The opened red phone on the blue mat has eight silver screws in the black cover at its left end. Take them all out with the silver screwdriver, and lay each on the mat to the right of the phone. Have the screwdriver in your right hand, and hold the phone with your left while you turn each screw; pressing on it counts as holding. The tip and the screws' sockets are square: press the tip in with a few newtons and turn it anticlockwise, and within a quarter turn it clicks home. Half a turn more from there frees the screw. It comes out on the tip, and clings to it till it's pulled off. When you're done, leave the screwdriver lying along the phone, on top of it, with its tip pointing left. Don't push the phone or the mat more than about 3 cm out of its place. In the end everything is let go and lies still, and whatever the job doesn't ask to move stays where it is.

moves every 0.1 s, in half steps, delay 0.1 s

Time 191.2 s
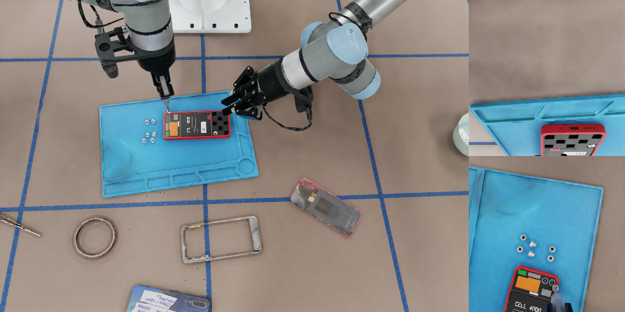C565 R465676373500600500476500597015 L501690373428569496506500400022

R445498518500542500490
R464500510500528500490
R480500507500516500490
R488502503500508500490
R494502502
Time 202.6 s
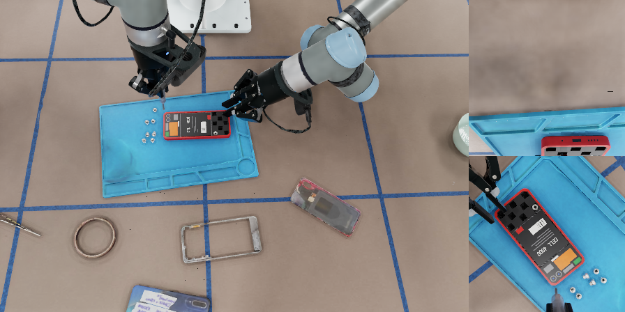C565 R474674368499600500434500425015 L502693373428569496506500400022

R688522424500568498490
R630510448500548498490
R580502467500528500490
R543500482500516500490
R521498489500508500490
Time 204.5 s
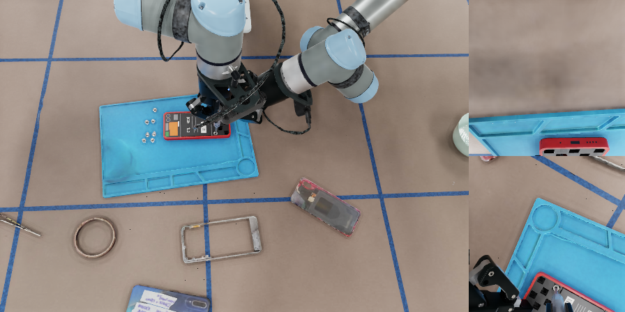C565 R498677359500600500415500447015 L502694373428569496506500400022

R498508502 L498506502
R498510502 L498504502
R498510502 L498504502
R498510502
R498510502500496500490 L500504502
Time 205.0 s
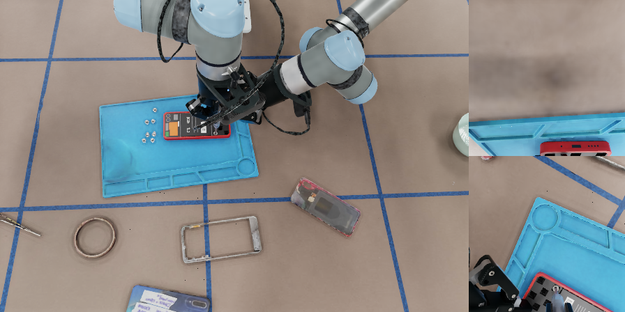C565 R498678359500600500415500447015 L501695373428569496506500400022

R498508502500492500490 L500504500
R498508502500486500490
R500506502500484500490
R500506502500482502490 L502504500
R502504502500480502490 L502504500
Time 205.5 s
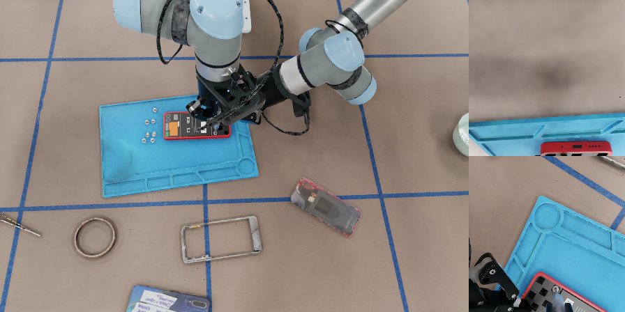C565 R497679359500600500418500442015 L501695373428569496505500400022

R502504502500484502490 L504504500
R502502500500490500490 L504504500
L504504500
L504504500
L504504500
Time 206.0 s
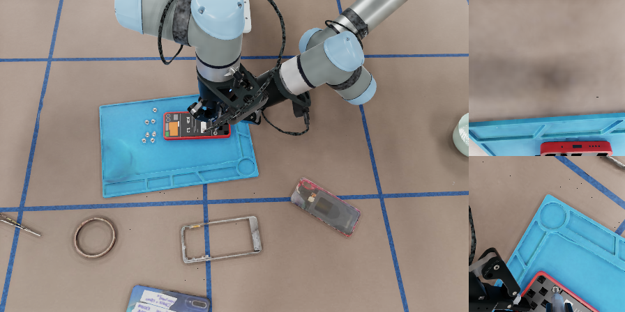C565 R498679359500600500422500437015 L501695373428569496505500400022

L504504500
L504504500
L504504500
R498502502 L504504500
R496502504 L504504500
R496502506 L504504500
R494502508 L504504500
R494502508 L504504500
R492502510 L504504500
R494502508 L504504500
R496502504 L504504500
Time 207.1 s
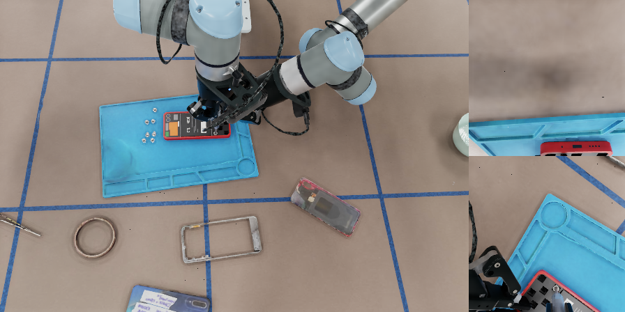C565 R497679359501600500422501437015 L501695373428569496505500400022

R498502504 L504504500
L504504500
L504504500
L504504500
L504504500
L504504500
L504504500
L504504500
R498502502500466502490 L504504500
R498502502500432502490 L504504500
R498502502500402502490 L504504500
R498500502500382502490 L504504500
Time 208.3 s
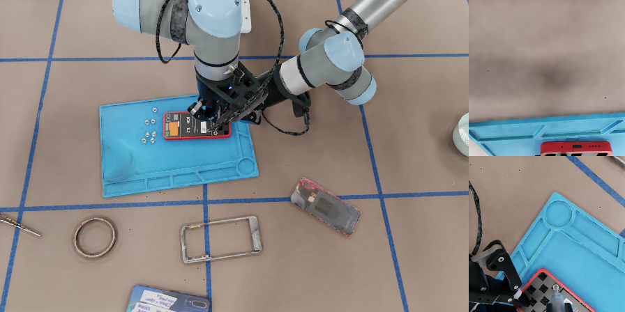C565 R497679360500600500434500425015 L501695373428569496505500400022

R498500502500372502490 L504504500
R498500502500366502490 L504504500
R496500502500364502490 L504504500
R496500502500362500490 L504504500
R496500502500350500490 L504504500
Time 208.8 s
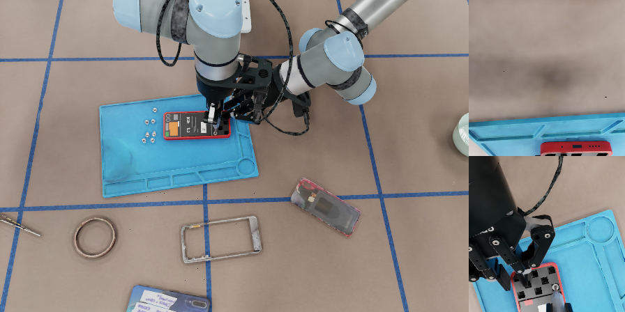C565 R497679360500600500504500400015 L501695373428569496505500400022

R496500502500340500490 L504504500
R496500502500330500490 L504504500
R496500502500322502490 L504504500
R494500500500318502490 L504504500
R494500500500314502490 L504504500
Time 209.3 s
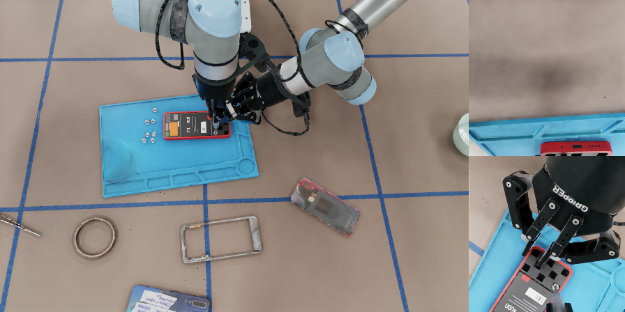C565 R497679360500600500573500431015 L501695373428569496505500400022

R494500498500310502490 L504504500
R494500498500308502490 L504504500
R494500498500304502490 L504504500
R494500496500300502490 L504504500
R496500496500296500490 L504504500
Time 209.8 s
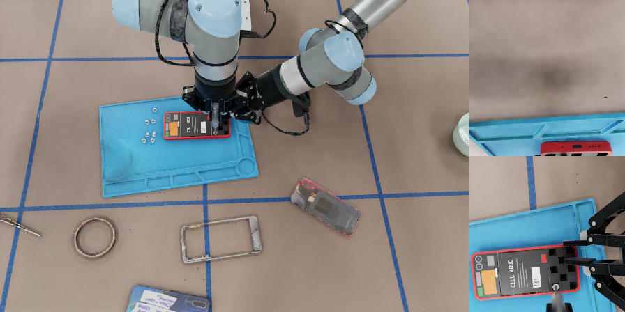C565 R496679360500600500598500522015 L501695373428569496505500400022

R496500496500292500490 L504504500
R498500496500316500490 L504504500
R500500496500340500490 L504504500
R500498496500344500490 L504504500
R500498496500350500490 L504504500
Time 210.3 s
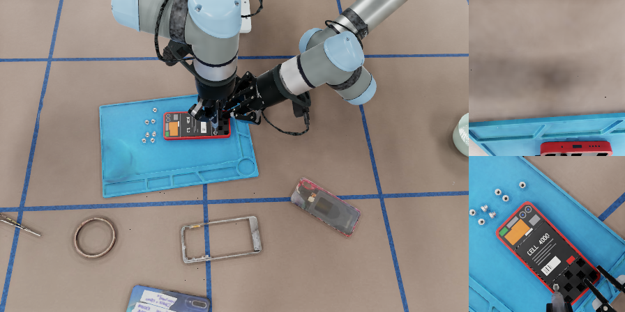C565 R496679359500600500553499584015 L501695373428569496505500400022

R500498496500352502490 L504504500
R500498496498352500490 L504504500
R502498496498352500490 L504504500
R502496496498352500490 L504504500
R502496498500352500490 L504504500
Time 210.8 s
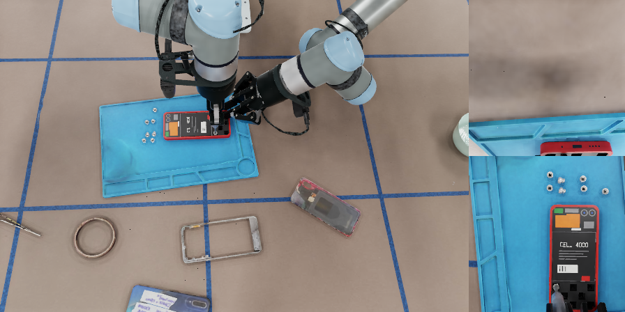C565 R496679359500600500478500598015 L501695373428569496505500400022

R502496498500352500490 L504504500
R504494498500372500490 L504504500
R504490498500390500490 L504504500
R504460498500426500490 L504478500
R502428498500454500490 L504452500
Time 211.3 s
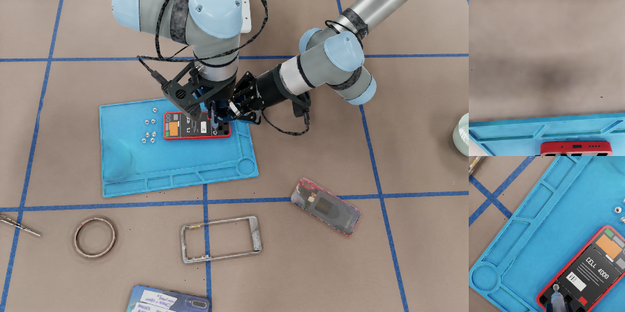C565 R497678359500600501422500562015 L501695373428569496505500400022

R502430498498476500490 L504452500
R502442498498488500490 L502458498
R502462498 L504474498
R502478498 L504486498
R504486498 L504494498
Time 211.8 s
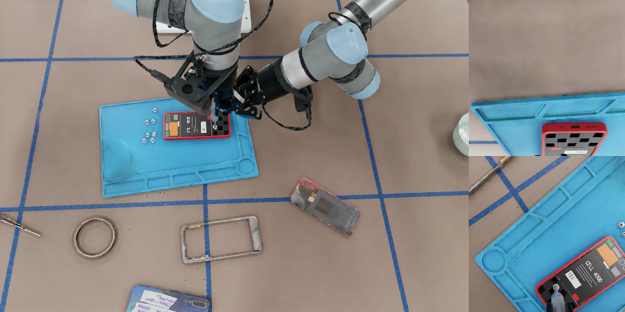C565 R496671359500600500416500554015 L501689373428569496505500400022

R504490498
R504492498
R502496498 L500504500
L500504500
L500504500
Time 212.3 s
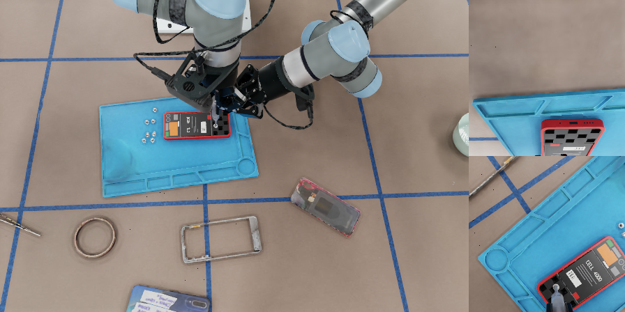C565 R497669359500600500415500553015 L502689373428569496505500400022

hold
hold
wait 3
R494504502502502500490
R482508505502510500490
R464514510502522500490
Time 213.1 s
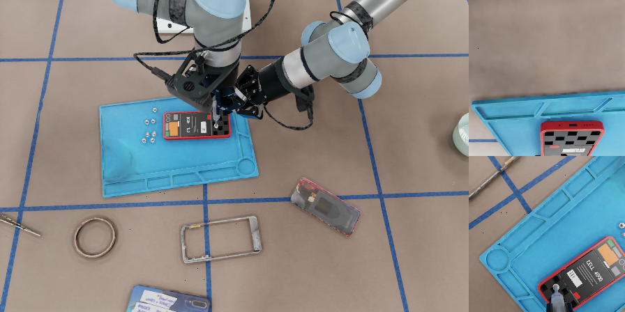C565 R497669359500600500416500554015 L502689373428569496506500400022

R439522517500538500490
R419526526500552500490
R398528534500564500490
R382530543500574500490
R372528548500580500490
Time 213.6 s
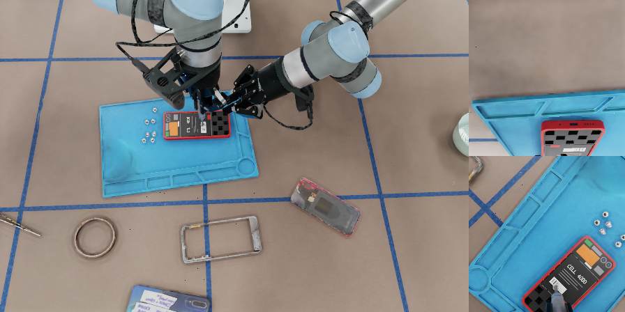C565 R486673362500600500431500573015 L501689373428569496505500400022

R366524552500584500490
R363518554500584500490
R367512554500582500490
R376506553500578500490
R390502547500570500490
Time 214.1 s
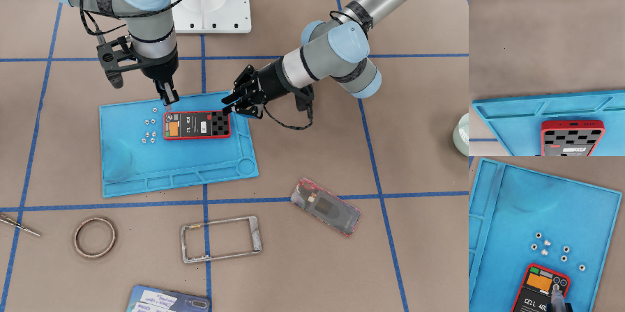C565 R466676369500600500468500595015 L501689373428569496505500400022

R410498540500558500490
R435498531500542500490
R457498522500528500490
R475498513500516500490
R488498509500508500490
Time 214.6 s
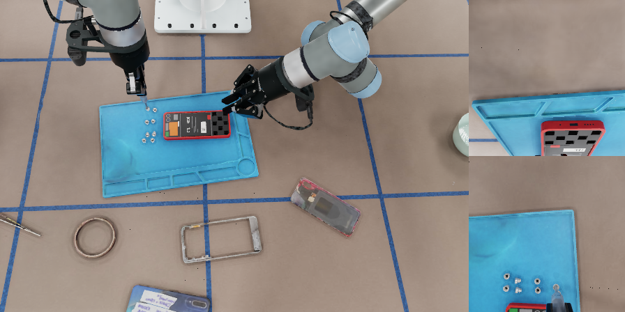C565 R455676374500600500493500600015 L502689373428569496505500400022

R494500506
R498500504
hold
hold
L472506497
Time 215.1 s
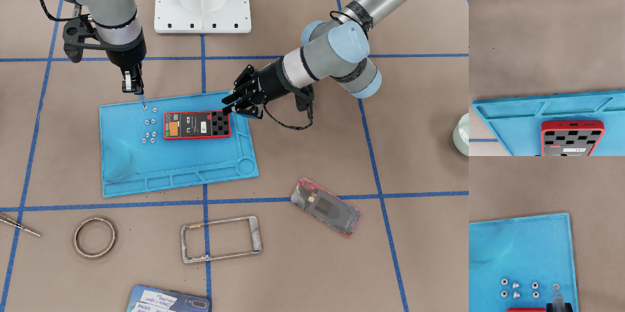C565 R454676375500600500495500600015 L502689373428569496506500400022

L400520496
L308530497
L225532506
L261526507
L249514517
L293504521
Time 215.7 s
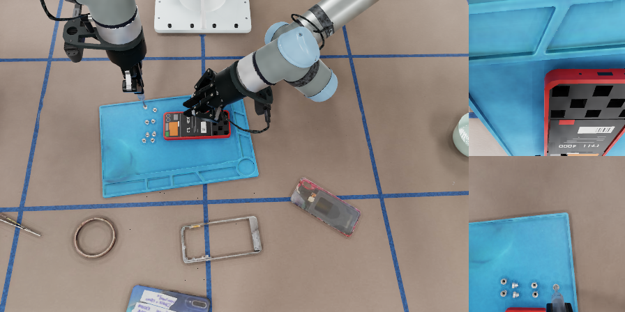C565 R454676375500600500494500600015 L472694373428569496506500400022

L349500517
L401498514
L446498508
L472498505
L486500503
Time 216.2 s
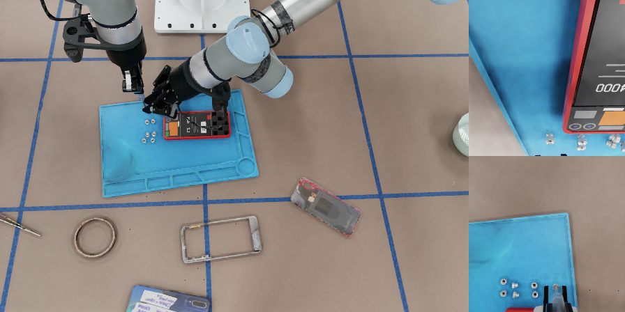C565 R454676375500600500494500600015 L454694375428569496506500400022

L492500502
hold
hold
hold
L504500498
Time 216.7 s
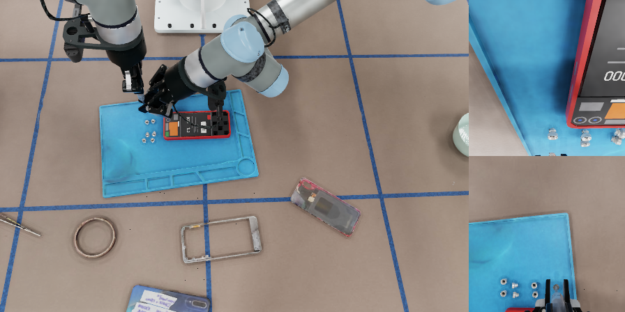C565 R454676375500600500494500600015 L452694375428569496505500400022

L504500498
L504500498
L504500498
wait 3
L500498500500500500478
L500498500500500500478
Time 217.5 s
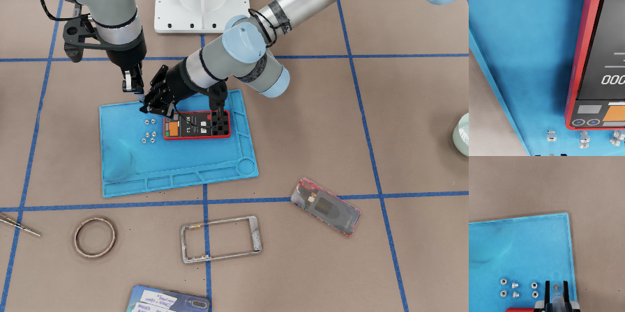C565 R454676375500600500494500600015 L453694375428569496505500400022

L500498500500500500478
hold
L500502500500500500487
L500502500500500500492
R500488500 L500504500500500500492
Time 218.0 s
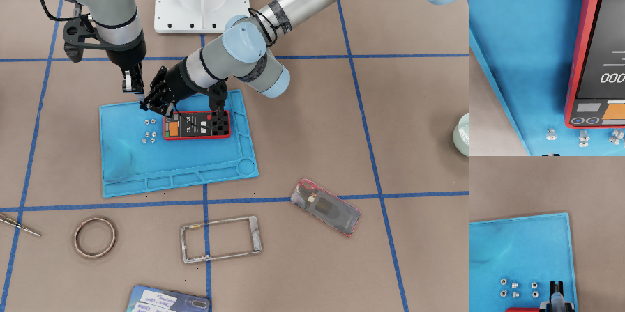C565 R454676375500600500494500600015 L453693375428569496505500400008

R500476500 L500506500500500500492
R500464500 L500510500
R500458500 L498510500
R500456500 L496508502
R500462500 L496506502
R500472502 L496510502
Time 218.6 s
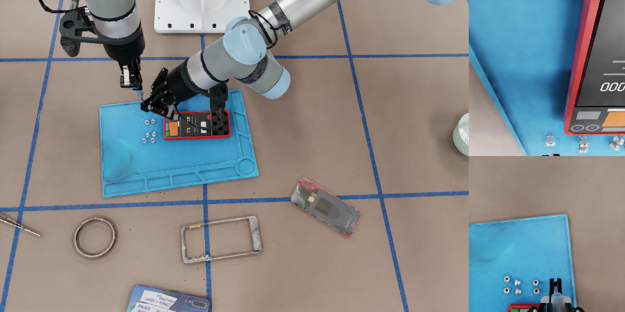C565 R454670374500600500495500600015 L453695374428569496506500400008

R500482502 L496516502
R500488502500454500490 L496514504
R500494500500410500490 L496510504
R502496500500368500490 L496506504500500500514
R502498500500342500490 L496502502500500500507
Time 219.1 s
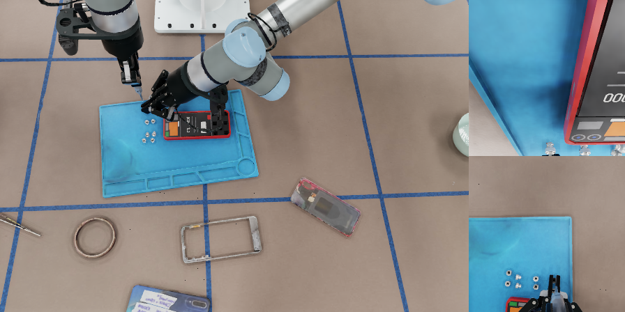C565 R454668375500600500465500594015 L453697375428569496506500400008

R502498500500326500490 L496500502500500500507
R502498500500320500490 L496500502500500500507
R502498500500340500490 L500494502
R502498500500364500490 L504488502
R500498500500388500490 L508484502
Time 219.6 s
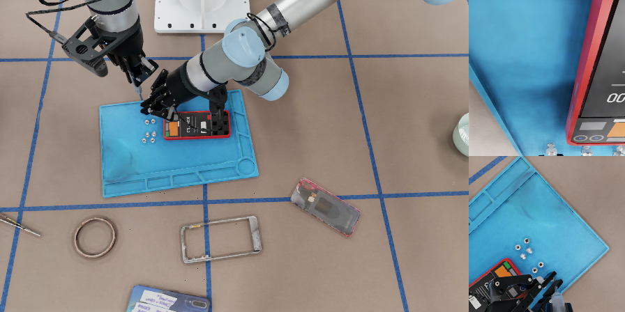C565 R454668375500600500410500543015 L453697375428569496506500400015

R500498500500410500490 L512484501
R500500500500426500490 L514484501
R502500500500440500490 L514486499
R502500502500458500490 L512486497500500500523
R502500502500474500490 L512488497500500500523
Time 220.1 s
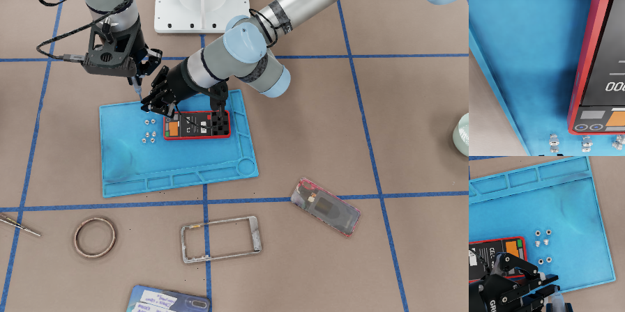C565 R454668374500600500400500502015 L454694375428569496505500400015

R502500502500486500490 L512488497500500500523
R502500502500492500490 L512488497500500500523
L512490497500500498514
L510490496
L510492496
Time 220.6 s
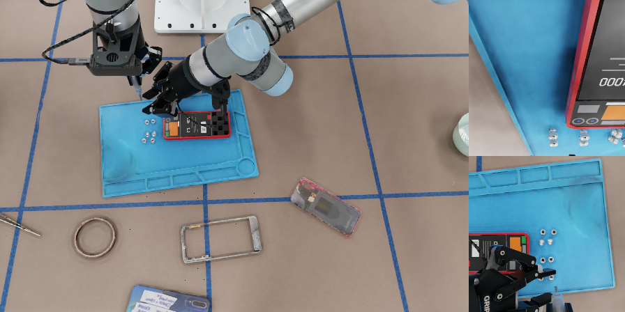C565 R454668374500600500400500495015 L455692375428569496505500400038

L510492496
L510492496
L510492496
L510492498
L510494498
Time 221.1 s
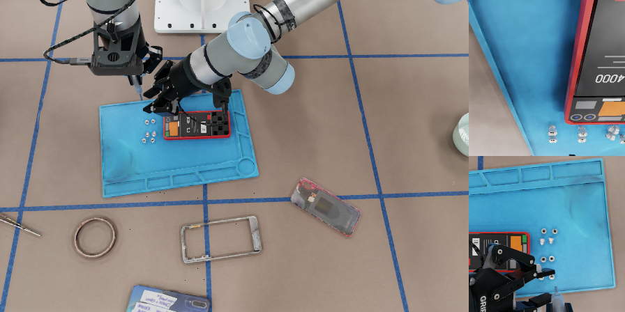C565 R454668375500600500400500495015 L455691375428570496505500400038

L508494498
L508494496
L508492496
L508494496
L508496496
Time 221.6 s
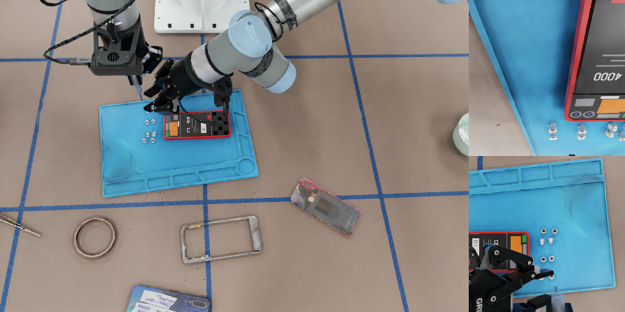C565 R454668375500600500400500495015 L456690375428570496505500400038

L508498496
L506498496
L506498496
L504500498
hold
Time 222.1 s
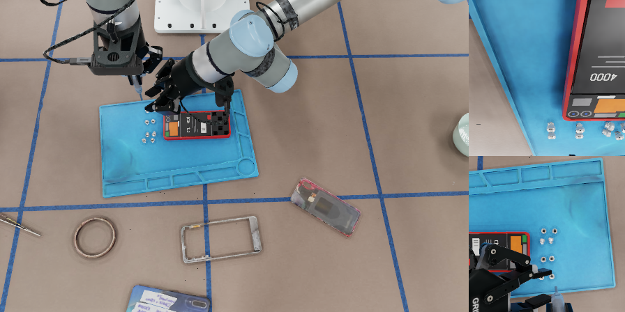C565 R454668375500600500400500495015 L457690375428570496505500400038

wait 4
L506492498
L524468495
L550434492
L581396490
L606362493
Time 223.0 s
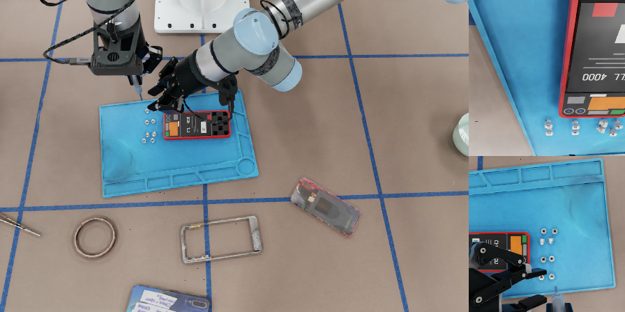C565 R454668375500600500400500495015 L460685374428570496505500400038

L624340499500500498500
L630330508
L619340515
L595372518
L565412515
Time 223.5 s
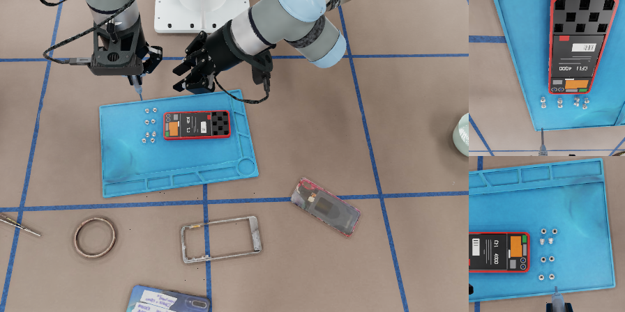C565 R454668375500600500400500495015 L478662375429570496505500400038

L540448510
L520472505
L510486502
L504494500
hold
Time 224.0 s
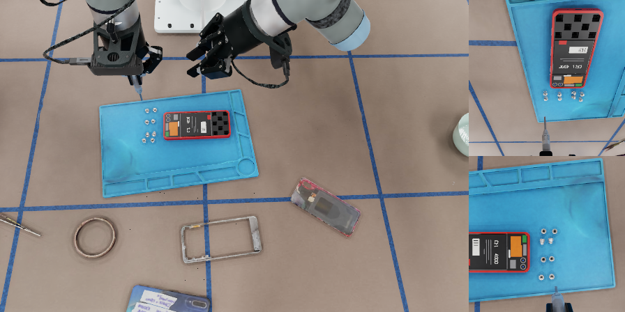C565 R454668375500600500400500495015 L483656376429570496505500400038

hold
R502500498500500498490
R510502496500502494490
R520504493499502488490
R532506489499504480490
R545508486499504472490
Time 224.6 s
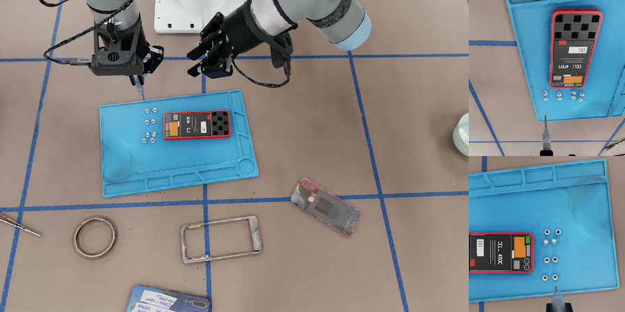C565 R456668374503600500400503496015 L483655376429570496505500400038

R555506484498504464490
R563502485498504456490
R565498485498504452490
R565490489500504446490
R560484493500502444490
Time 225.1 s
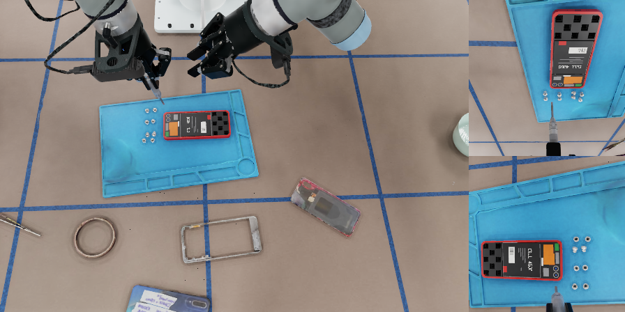C565 R465668372525597498403525497015 L483656376429571496505500400038

R552476496502500444490
R544470502502498444490
R532466507504498446490
R521462513504496448490
R511462517504496452490
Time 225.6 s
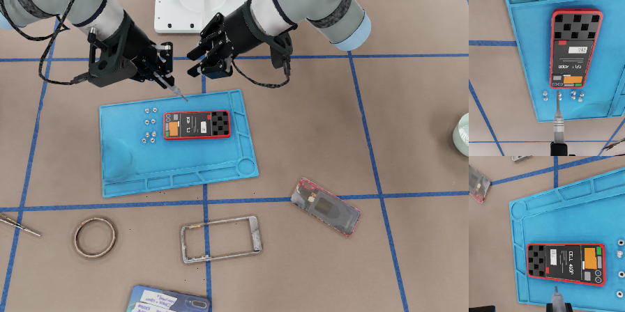C565 R473663372554584500416554498015 L483655376429570496505500400038

R503462518504494456490
R497466518504494462490
R493472516503496470490
R493480514503496478490
R494488508503498486490
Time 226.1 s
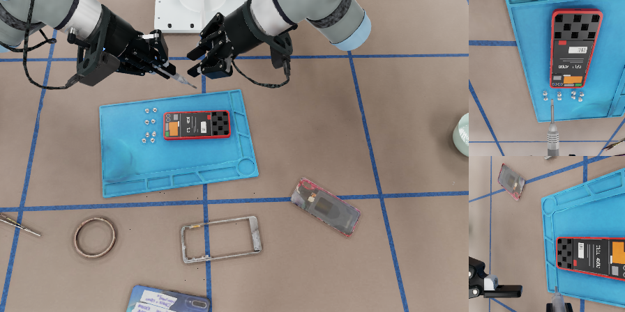C565 R474658375569572503428569497015 L483655376429570496505500400038

R496494506502498492490
R496498502
hold
hold
hold
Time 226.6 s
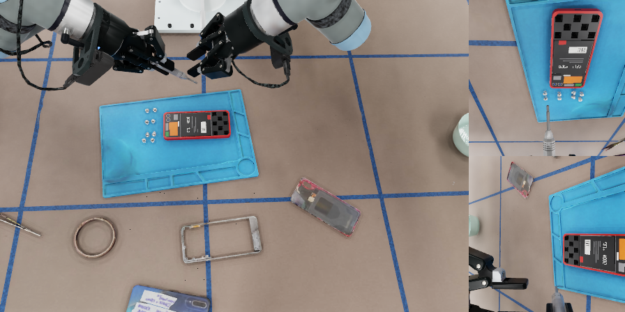C565 R473657375571570504430571497015 L483655376429570496505500400038

hold
L484514499
L456544498
L442558497
L448552498
L462538498
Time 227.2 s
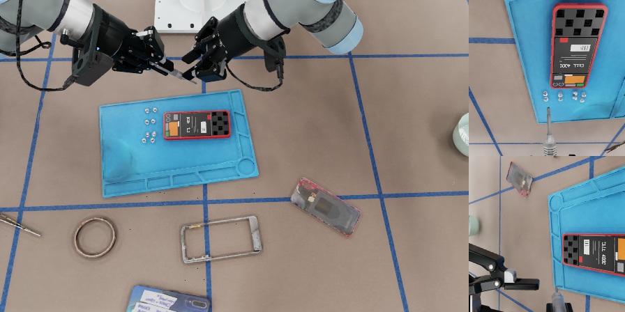C565 R473658375571570504430571497015 L478660376429570496505500400038

L478522499
L490512500
L496506500
hold
hold
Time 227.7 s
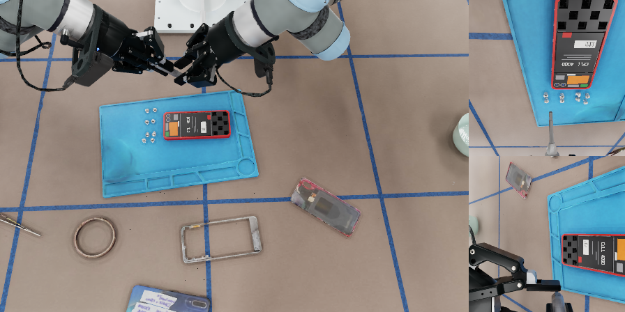C565 R473658375571571504429571497015 L476663376429570496505500400038

L500500500500502498462
L500498500500502498462
L500498500500502498462
hold
L500498498500500500472
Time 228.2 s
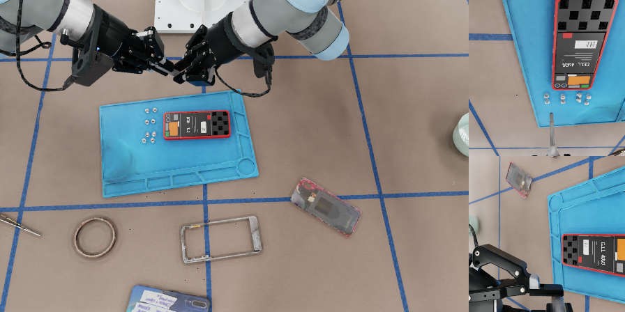C565 R473658375571571504430571497015 L476663376430571497505500400015

L500498500500500500485
L500498500500500502485
L500498500500500502486
R500500500500500500516
R500500500500500500516
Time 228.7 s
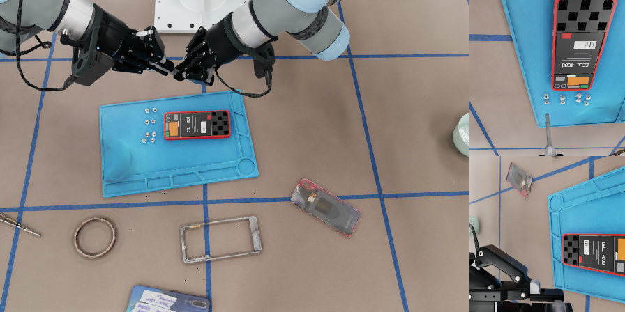C565 R473657375571570504430571497015 L476663376430571497504500400015

R500502500500500502516
R500502500500500502516
R472474499500500502511
R444444498
R416418496
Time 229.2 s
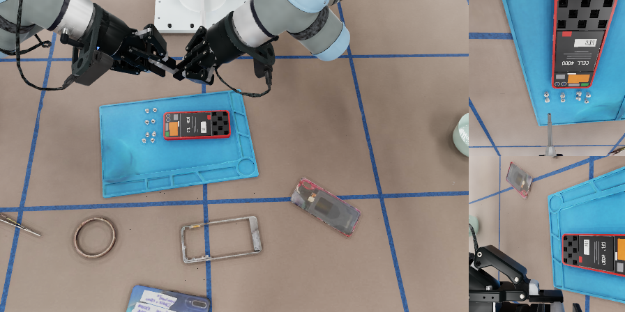C565 R472656375571571504429571496031 L476662376429570497504500400014

R396400493
R388390495
R384386495
R410412496
R438440497
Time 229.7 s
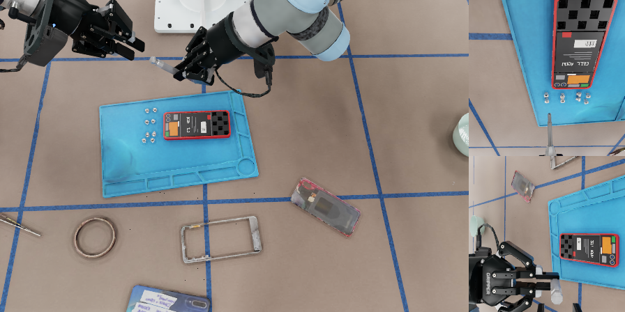C565 R455640374570571504429571496031 L476663376429570497505500400014

R464466498
R480484499
R492494500
hold
R504506500
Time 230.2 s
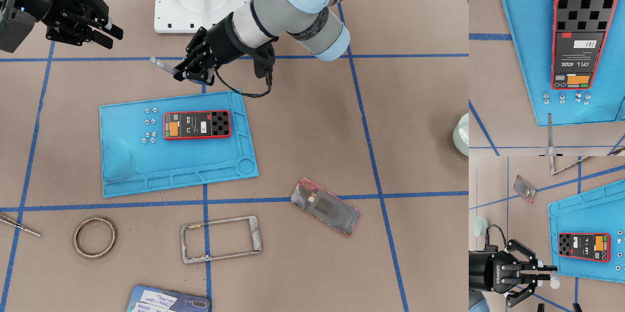C565 R451636374570571504429570497031 L476663375429571497505500400014

R506508498
R506508498
R506508500
R506504500
R504502502
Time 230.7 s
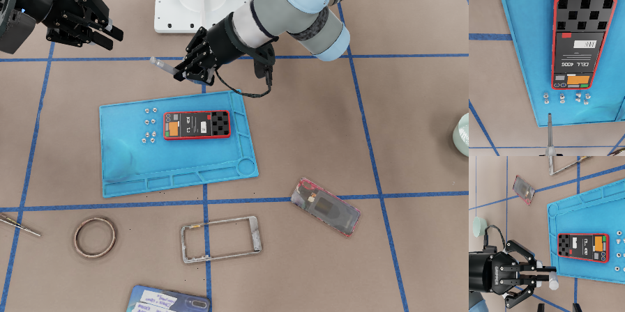C565 R452637374570571504429570497031 L476663375429571497505500400014

hold
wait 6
L498504498500500498490
L496518492500498492490
L495538482499496482490
L493560470499496470490
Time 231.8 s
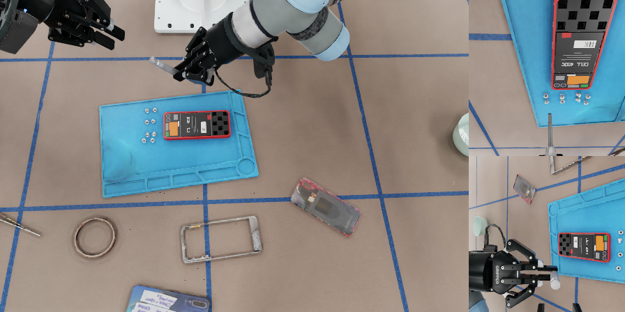C565 R452636374570571504429570496031 L475664375430572497505500400014

L496582462500494458490
L502598456500494448490
L510606454501494440490
L520610457503496432490
L532604463503498428490
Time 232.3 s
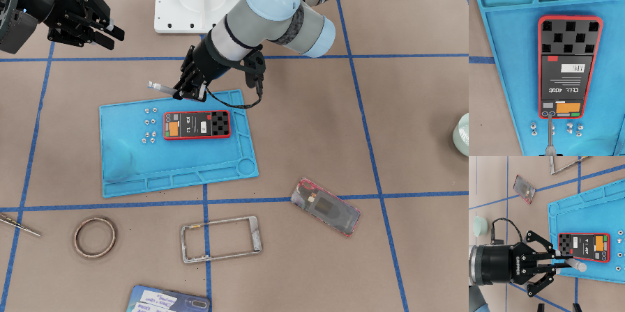C565 R452636374570571504429570497031 L475677369450587495508499400014

L541594470505500428490
L549580478505500430490
L553564486507502434490
L552548492507502440490
L548532498506502450490
